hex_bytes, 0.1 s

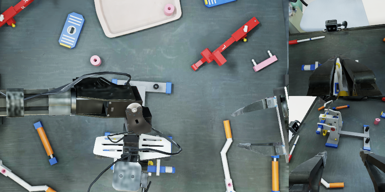R 215 686 -49, -91 39 -15, -16 1 99, 58. L -11 706 -150, 0 65 -76, -100 4 4, 3. Camera 871, 2 100 3, 100 -2 0

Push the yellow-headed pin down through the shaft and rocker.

8008008008008008000038098047FB7EE7C6802F67
